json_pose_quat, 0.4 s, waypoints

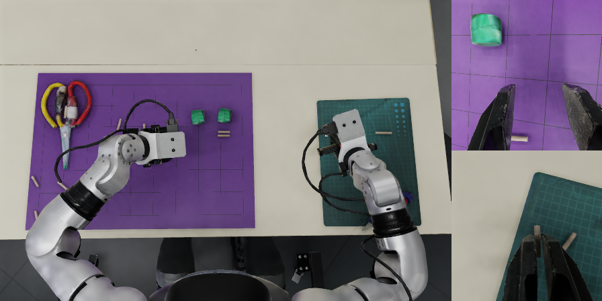R 333 -254 43, 62 13 -78, 29 -95 7, 4. L 314 102 44, 25 -44 -86, -97 -7 -24, 39. Camera 149 1 864, 18 -2 -98, -1 -100 2
{"right": {"position": [0.333, -0.254, 0.043], "rotation": [0.014, -0.930, -0.150, -0.335], "gripper": 0.004}, "left": {"position": [0.314, 0.102, 0.044], "rotation": [0.073, 0.686, -0.679, 0.252], "gripper": 0.039}}

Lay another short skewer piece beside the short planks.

{"right": {"position": [0.332, -0.169, 0.048], "rotation": [0.048, -0.852, -0.388, -0.348], "gripper": 0.000}, "left": {"position": [0.264, 0.229, 0.047], "rotation": [0.099, 0.732, -0.641, 0.210]}}
